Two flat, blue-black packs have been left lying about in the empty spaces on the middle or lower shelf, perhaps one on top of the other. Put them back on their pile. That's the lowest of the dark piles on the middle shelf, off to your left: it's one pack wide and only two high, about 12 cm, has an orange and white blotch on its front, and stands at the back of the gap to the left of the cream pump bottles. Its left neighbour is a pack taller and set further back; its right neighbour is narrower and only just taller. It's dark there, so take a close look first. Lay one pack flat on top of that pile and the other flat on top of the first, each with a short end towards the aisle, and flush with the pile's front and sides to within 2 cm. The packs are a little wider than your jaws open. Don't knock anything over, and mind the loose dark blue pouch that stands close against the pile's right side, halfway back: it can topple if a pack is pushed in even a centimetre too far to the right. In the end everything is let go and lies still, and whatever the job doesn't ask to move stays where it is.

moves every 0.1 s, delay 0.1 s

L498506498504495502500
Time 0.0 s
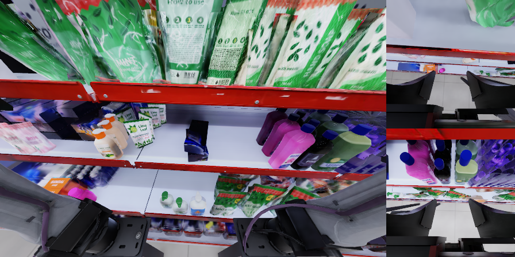C537 R628552290499553585600503499087 L373531315503560580600496500087

L497512497508489504500
L498514499512484506500
L493504503515481511500
L491500506518481514500
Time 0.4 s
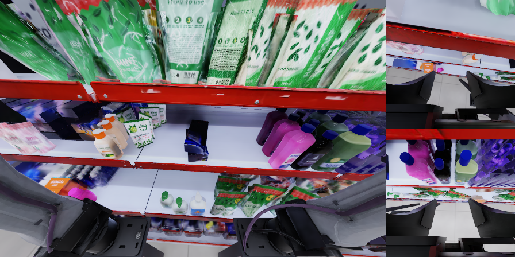C537 R628552290499553585600503499087 L375540313495558582599495509087

L490502507518480513500
L492506506519479512500
L492506505519478512500
L494508503519478512500
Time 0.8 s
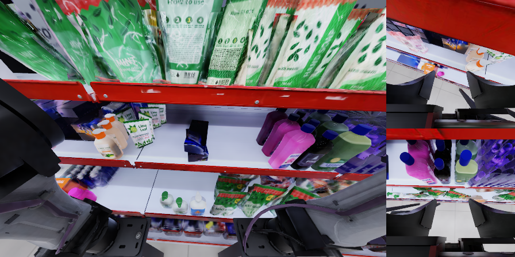C537 R628552290499553585600503499087 L377549313476546586596498528087

L495506504517481512500
L494501503515484511500
L493496502513486511500
L493493501511488510500
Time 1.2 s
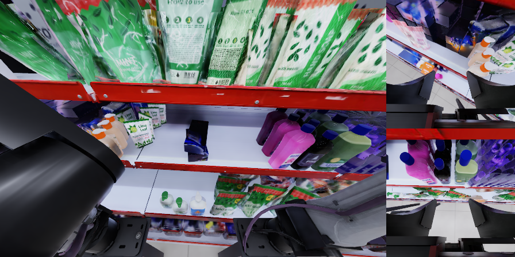C537 R628552290499553585600503499087 L380559313460534585590497543087

L495494501510490509500
L495493500508491508500
L496493500507492508500
L496491500507493508500
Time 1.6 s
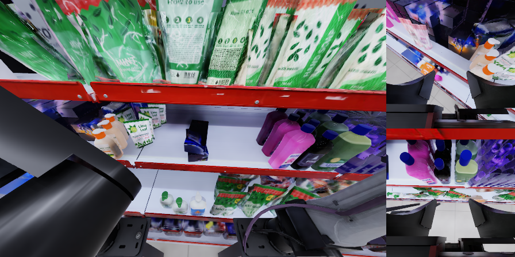C537 R628552290499553585600503499087 L381563313453528583586497550087

L496492500506494507500
L496493499506494506500
L497493500506494506500
L497491500505495506500
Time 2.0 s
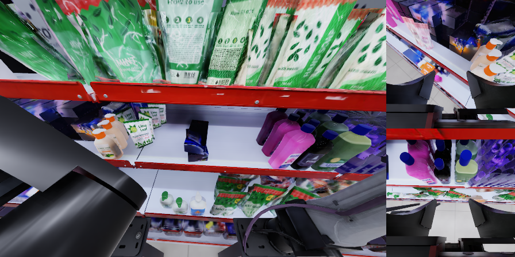C537 R628552290499553585600503499087 L382565313449525582584496554087

L496489500504496506500
L495486499504497506500
L496487500503497506500
L496488500503498505500
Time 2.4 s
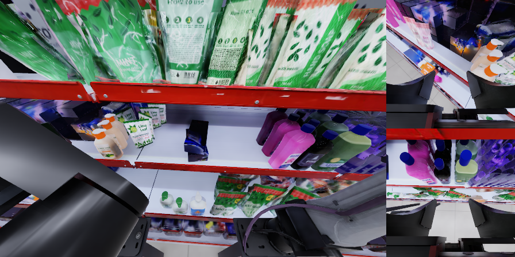C537 R628552290499553585600503499087 L382565313447523582583496555087

L496489500503498505500
L497490499503498505500
L497490500503498504500
L497490500503498504500
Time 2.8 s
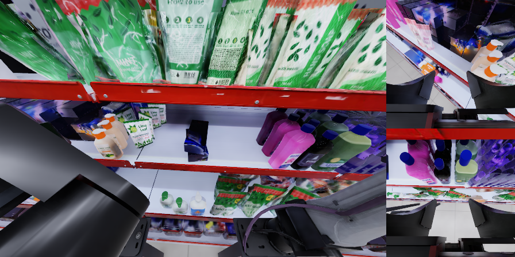C537 R628552290499553585600503499087 L382565313447522582583497555087

L497490499503498504500
L497490499502498504500
L497490499502498504500
L497490500502498504500
L497490499502498504500
L497490499502498504500
L497490499502498504500
L497490499502498504500
L497490499502498504500
L497491500502498504500
L497493500502498503500
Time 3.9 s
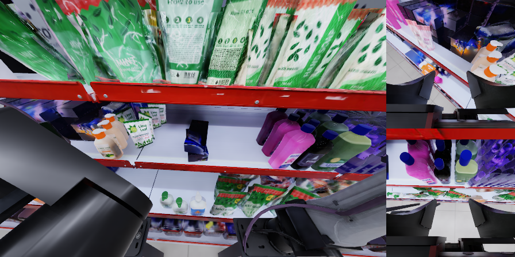C537 R628552290499553585600503499087 L382564313446521582583498556087

L498496500
L499498500
hold
hold
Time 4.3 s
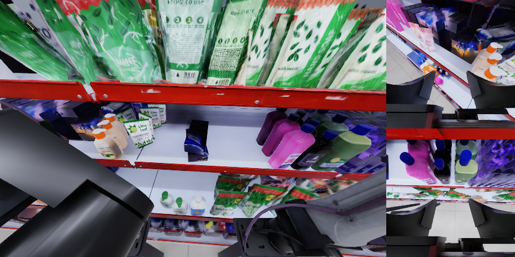C537 R628552290499553585600503499087 L381563313445519581583498556087

hold
hold
hold
hold
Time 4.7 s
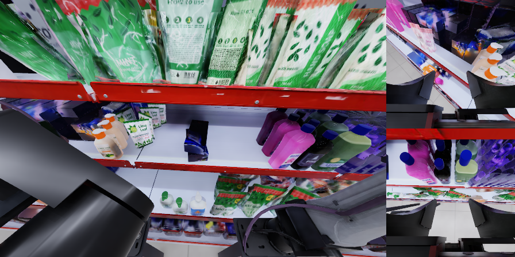C537 R628552290499553585600503499087 L381563313445519581582498557087

hold
hold
hold
L513496507501500498460
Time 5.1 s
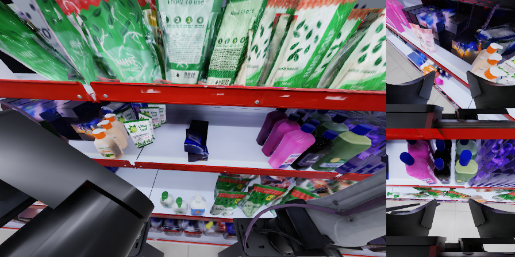C537 R628552290499553585600503499087 L381562313445518581582499557087

L526492514502500496460
L533491517502500494460
L535503506500498490460
L535515495496496486465
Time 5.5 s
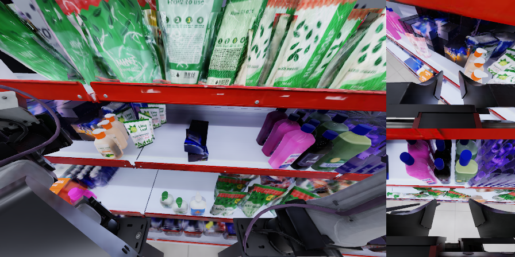C537 R628552290499553585600503499087 L391556319448512585585499552033

L537520489494496485484
L526522489493496487500
L526524491493498488500
L530525493492499488500
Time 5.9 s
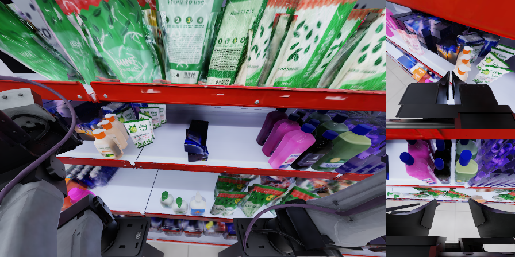C537 R628552290499553585600503499087 L402556318450514585586494551005

L538519495494502490500
L539519496495503491500
L536521495494501491500
L523518494494499493500
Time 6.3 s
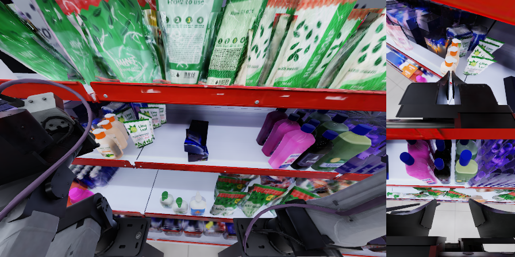C537 R628552290499553585600503499087 L416558320460518590590489542005

L520519495494498493500
L517518495494496493500
L530516498495500493500
L531515498496500493500
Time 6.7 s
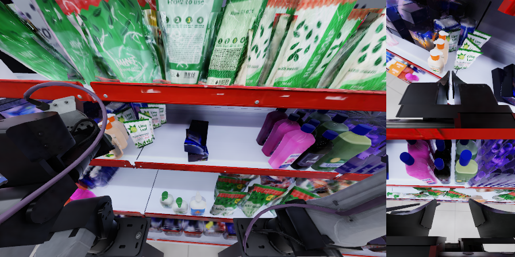C537 R628552290499553585600503499087 L429562321470522593593484534005

L526513497496497494500
L523512497496495494500
L511511497496493497500
L513507498499493497500
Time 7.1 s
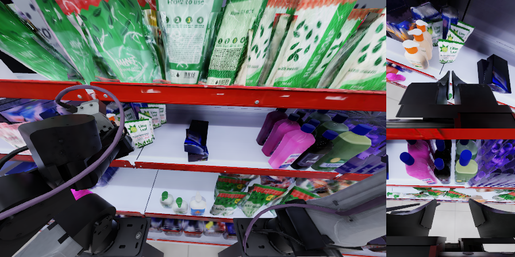C537 R628552290499553585600503499087 L444564322483525595595477523005

L516502499501494496500
L526501500501498496500
L528500502502498496500
L529497503503497495500
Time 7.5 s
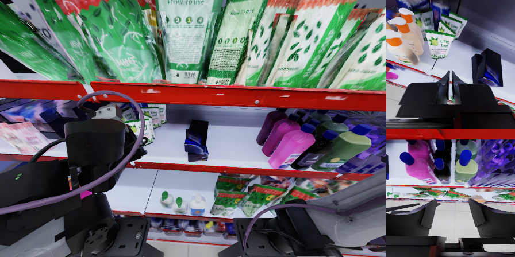C537 R628552290499553585600503499087 L454567321488528595595475520005

L533495503504498494500
L522491503504496495500
L524489504505496494500
L528488504506497493500
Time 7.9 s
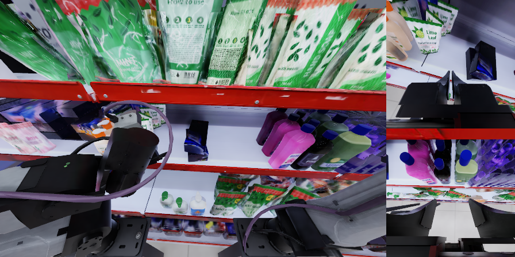C537 R628552290499553585600503499087 L465571321492529595595474516005

L538493503505499494500
L527492503505498495500
L528491503505498495500
L531493502505498495500
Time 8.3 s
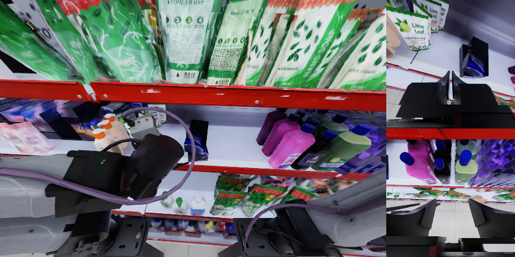C537 R628552290499553585600503499087 L475573320495528596595472513005

L540495500505499496500
L529496501504498498500
L528496501504498497500
L530495501505498496500
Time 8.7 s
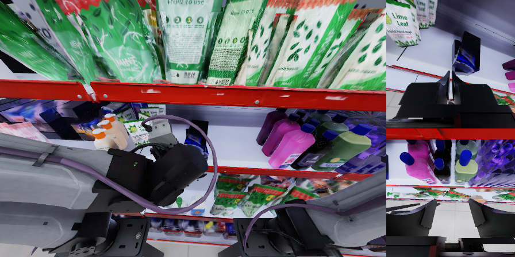C537 R628552290499553585600503499087 L486576319499527596595471510005

L540499499505500498500
L529498500504499499500
L529498501504498498500
L532500502504498499500
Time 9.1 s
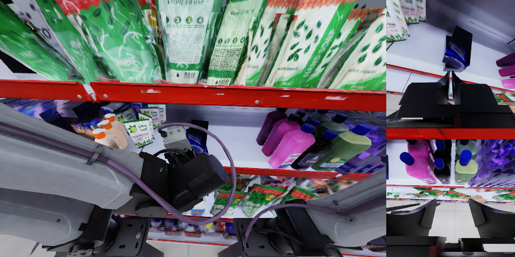C537 R628552290499553584600503499087 L497578318502526597595468506005

L538505500504499501500
L528504500504499501500
L523502502504498500500
L519502504504497501500
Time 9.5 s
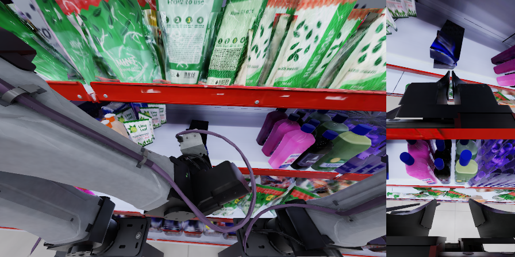C537 R628552290499553584600503499087 L507581317504524597594467504005

L519504505503497502500
L516504504503497502500
L512503504503497502500
L510502504503498503500
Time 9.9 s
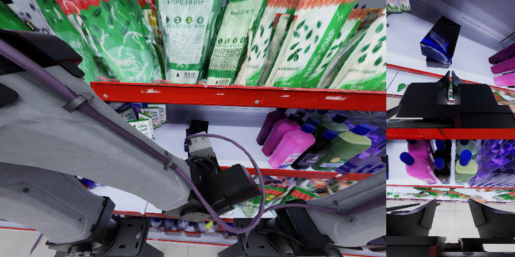C537 R628552290499553584600503499087 L513583317504524597594465504005

L508502503503498504500
L508502503502498504500
L508502503502498505500
L508502503502498505500
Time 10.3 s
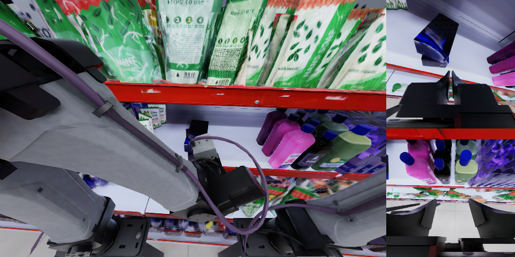C537 R628552290499553584600503499087 L516584317505523597593463504005

L504503503502498505500
L502502502502498505500
L500500502502498505500
L500500502502498505500
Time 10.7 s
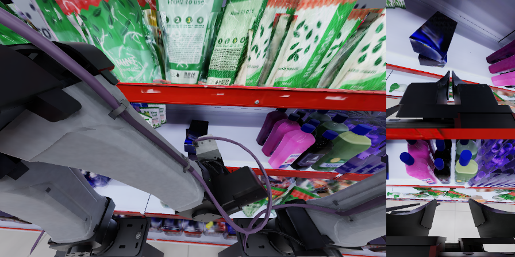C537 R628552290499553584600503499087 L518585317505523597593463504005

L500500503502497505500
L500500503502497505500
L499501503502497505500
L496502502502498507500
L495503502502498508500
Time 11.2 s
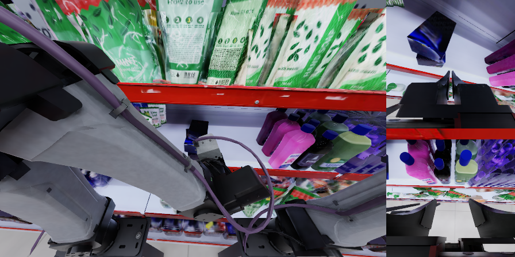C537 R628552290499553584600503499087 L519584317505523597592461504005

L495503502502498508500
L495503502502498508500
L495503502502498508500
L495503502502498508500
L495503502502498508500
L495503502502498508500
L495503502502498508500
L495503502502498508500
L496503502502498508500
L497501501501499506500
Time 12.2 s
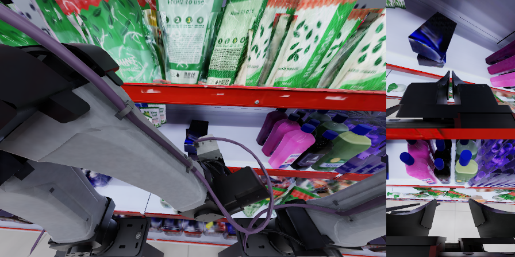C537 R628552290499553584600503499087 L519584318504522598593463504005

L498500501501499504500
L498500500500499504500
L498500500500500504500
L499500500500500503500
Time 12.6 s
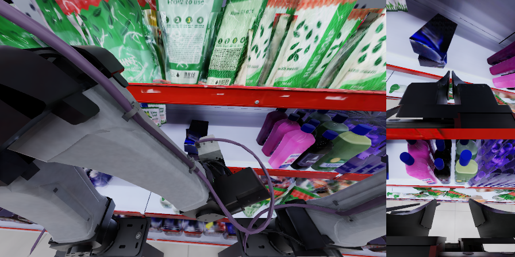C537 R628552290499553584600503499087 L518584318503521598593465505005

hold
hold
L497501515500499502500
L495500530500497502500
L494501542500496501500
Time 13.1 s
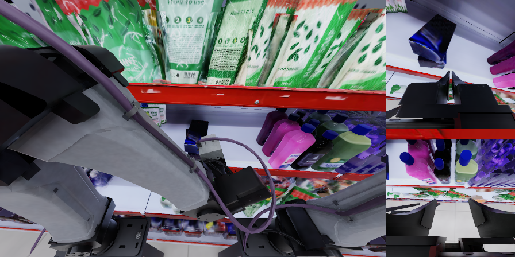C537 R628552290499553584600503499087 L519584319502520598594466505005

L494504533
L501505531498501501500
L506505534498501501500
L507505528
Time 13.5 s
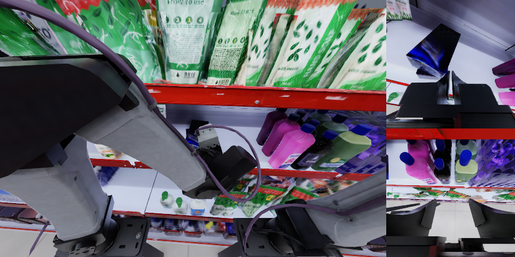C537 R628552290499553584600503499087 L516583331495519598594467511005

L502502524
L498498517499503497500
L492498512499503497500
L485500508499503498500
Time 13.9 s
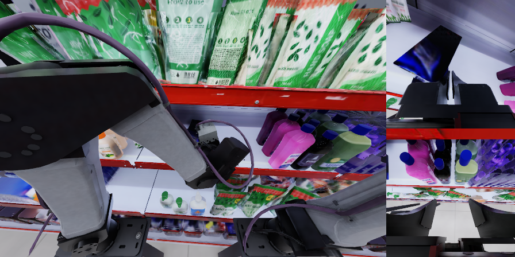C537 R628552290499553584600503499087 L516584338493520598594468513005

L482502504498503499500
L483498503499503498500
L485493503500502496500
L485493503500502496500
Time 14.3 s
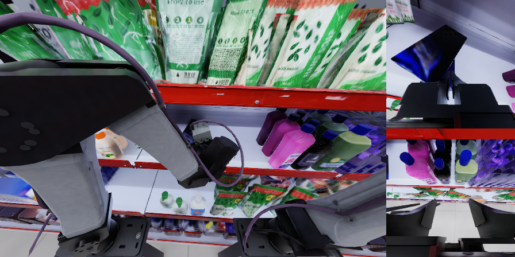C537 R628552290499553584600503499087 L510586339493521598595471513005

L487493503500502496500
L489493503500502496500
L492494496500503496500
L494494488500503496500
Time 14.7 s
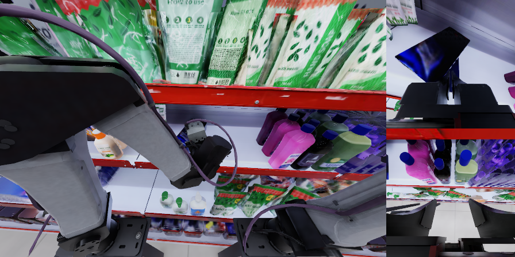C537 R628552290499553584600503499087 L507586339493521597595470513005

L493494476501502495500
L492494466501501493500
L487497460501499488500
L479498461501496484500
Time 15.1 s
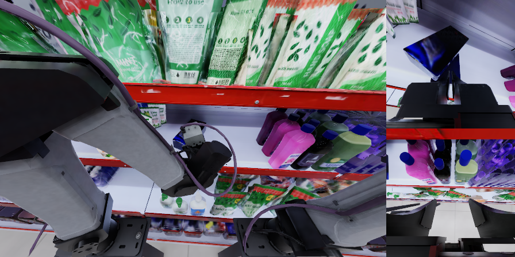C537 R628552290499553584600503499087 L506585332497521598594467510005

L474502474501493479506
L472504486502492476506
L472506495503491473512
L475505497503492471508
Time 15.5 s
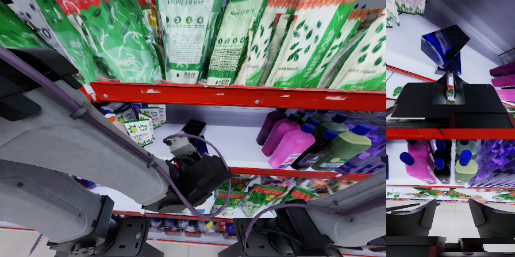C537 R628552290499553584600503499087 L500585323497520598586451513011

L481499501504493468523
L484495504505493465519
L485493507505492464531
L487492508505493463520
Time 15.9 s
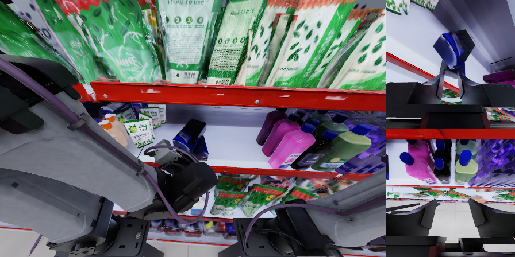C537 R628552290499553584600503499087 L494588323495519598572433517039

L489492508505494463524
L490494508505495464512
L496495506503497472508
L499497506503498473505
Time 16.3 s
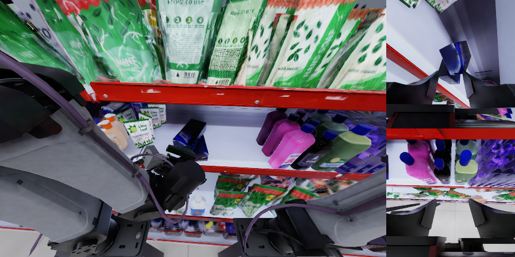C537 R628552290499553584600503499087 L489587325492516598550415518066

L499498506502499472500
L497501506501499475500
L497501506501500475500
L498500506502500473500
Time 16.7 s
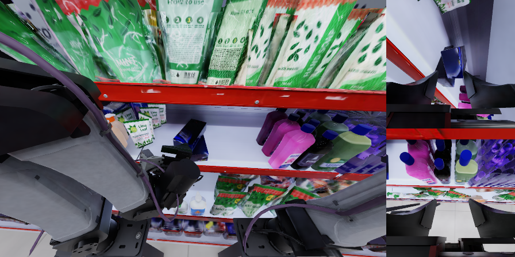C537 R628552290499553584600503499087 L488586327491515598531406517070

L498501505501500476500
L500499503501501481500
L502497501501502486500
L501499500500503491500
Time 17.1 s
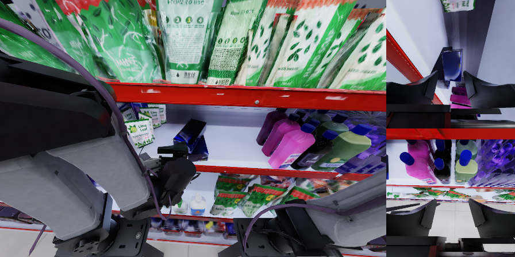C537 R628552290499553584600503499087 L488587328491515598514402516070

L500501499499503494500
L500502499499502495500
L500502499499502496500
L499502499499502496500
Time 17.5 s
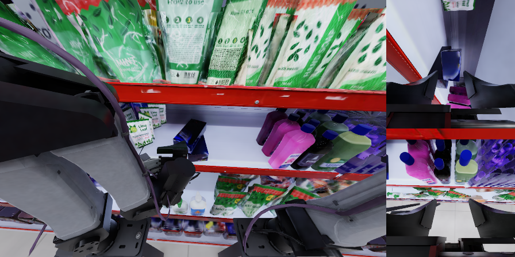C537 R628552290499553584600503499087 L488586328492514599511402515070

L499502499499502496500
L499502499499502496500
L500502499498502496500
L499503499498502497500
L499503499498502497500
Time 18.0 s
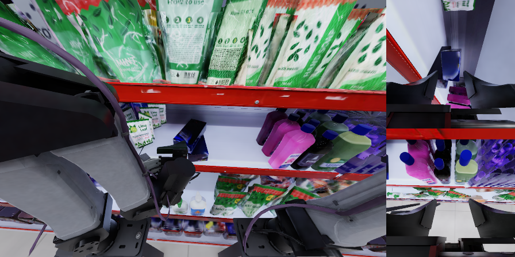C537 R628552290499553584600503499087 L488586328492514599511402515070

L500502499499503497500
L500502500499502497500
L500502499499502497500
L499503499498503498500
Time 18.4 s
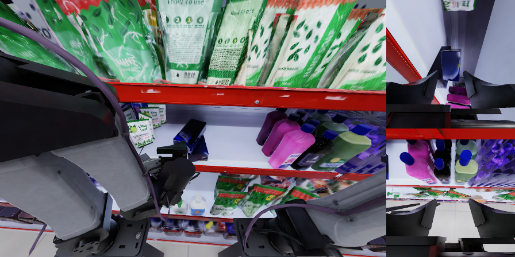C537 R628552290499553584600503499087 L488586328492514599510402515070

L499503499498503498500
L499503499498502498500
L499503499498502498500
L499503499498502498500
L499502499498502498500
L499502499498502498500
L499502500499502497500
L500501500499502497500
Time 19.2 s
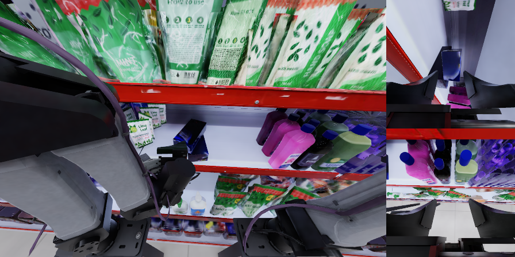C537 R628552290499553584600503499087 L488586328492515599511402516070

L500501500499502497500
L499502500499502497500
L499502499499502497500
L500502508498506492507
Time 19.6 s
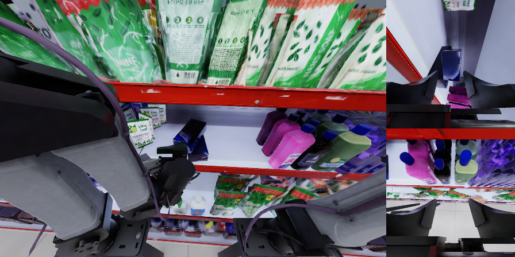C537 R628552290499553584600503499087 L488586328492514599510402515070

L500503516497509487507
L501504523497513489505
L508500523497518491500
L514498522498522494500
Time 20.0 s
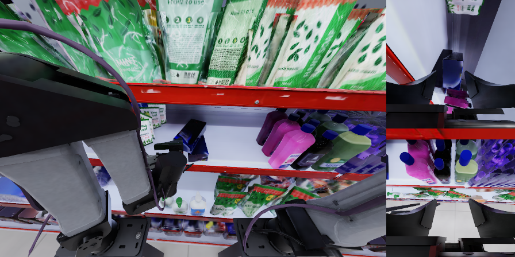C537 R628552290499553584600503499087 L485588335494517598502402518076

L516499520497525498500
L513493516500518499490
L508487514503510500490
L510488506504507500460
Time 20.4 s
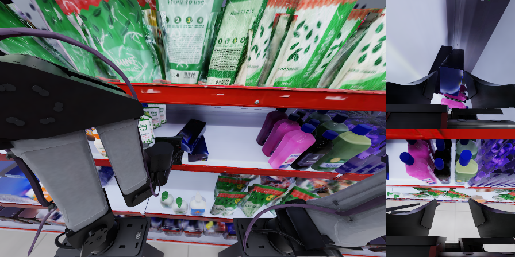C537 R628552290499553584600503499087 L486588340509520598502402520070

L513491499503508499460
L511490499503507497460
L511490499503507497460
L511490499503507496460
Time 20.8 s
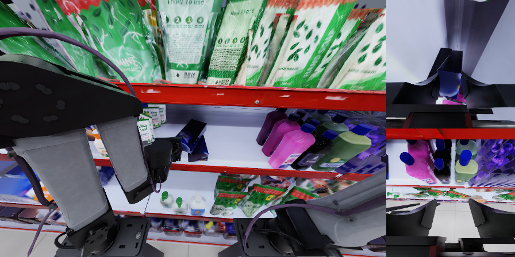C537 R628552290499553584600503499087 L485588341509520598505402520051

L511490499503507496460
L511477499506505496490
L511464499510504496490
L510452499513502496490
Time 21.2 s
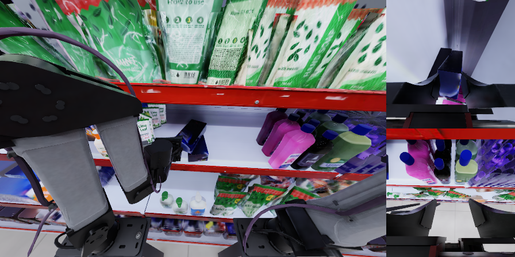C537 R628552290499553584600503499087 L486587341509520598506402519051

L509444500515501494490
L506453502513500493460
L504462503511500492460
L505467504510500490460
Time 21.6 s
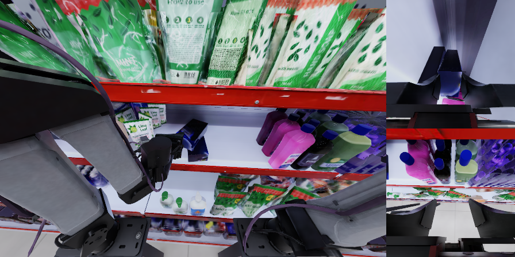C537 R628552290499553584600503499087 L487581340510515598510402514046

L506466504510500489460
L506466504510501489490
L506466504510501489490
L506466505510501489490
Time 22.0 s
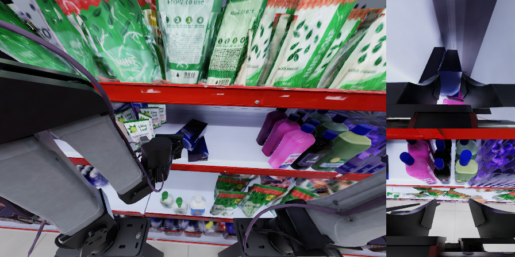C537 R628552290499553584600503499087 L487581340509515598511402514046

L506466505510501489490
L506466505510501489490
L506466505510501488490
L506466505510501488490
L506467505509501488490
L506467505509501488490
L506467504509501488490
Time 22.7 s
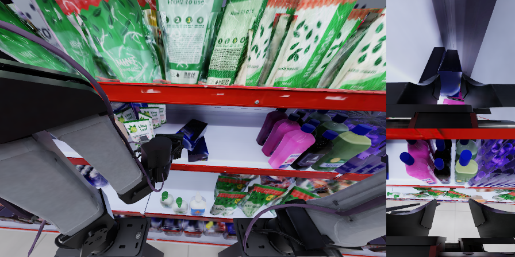C537 R628552290499553584600503499087 L487581340509515598512402514046

L506467505510501488490
L506468505510501488490
L506468505510501488490
L506468505510501488490
L506467505510501488490
L506467505510501488490
L506468505510501488490
L506467505510501487490
L507467505510501487490
L506468505510501487490
L506468505510501488490
L506463509506501489490
L506458514501502490490
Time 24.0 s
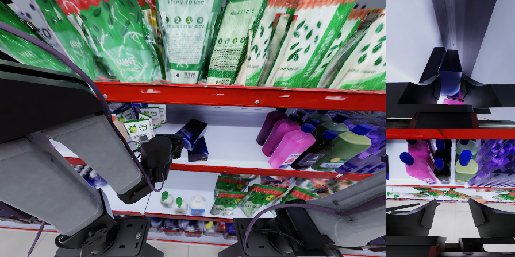C537 R628552290499553584600503499087 L487581340509516598512402514045

L503455512497504491490
L499459509493505492490
L492471497490507493490
L487480489489509494490
